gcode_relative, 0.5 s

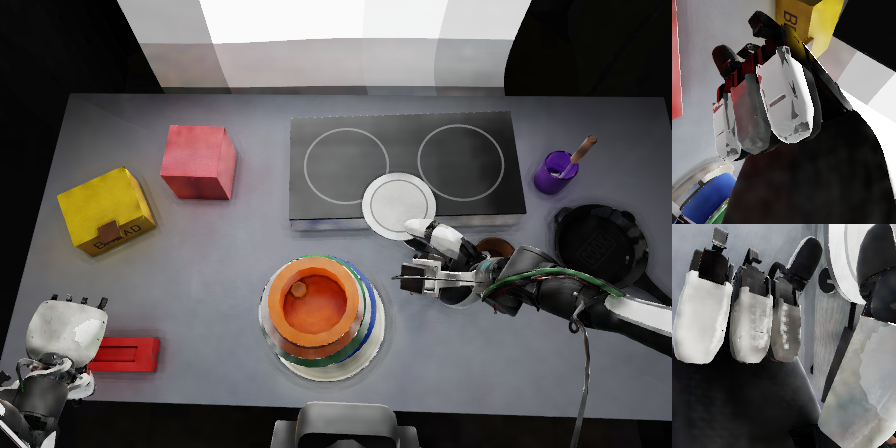R 435 -100 75, 92 36 -16, 15 6 99, 31, tips 44 100 67, 46 42 73, 26 75 5, 39 74 -10, 51 73 -28. L 245 414 65, 0 1 -100, 100 1 0, 76, tips 14 -123 79, 16 -22 82, 18 -73 13, 35 -73 3, 51 -72 -7. Camera 150 -8 870, 36 4 -93, 2 -100 -4

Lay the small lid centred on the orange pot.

T1 G91 G1 X4.5 Y1.6 Z0.2 A-0.6 B-0.4 C0.2 S0.0
T1 M100 (thumb) 0.4 -14.2 -4.2
T1 M100 (index) -1.2 14.3 -5.1
T2 G91 G1 X0.0 Y0.0 Z0.0 A0.0 B0.0 C0.0 S80.8
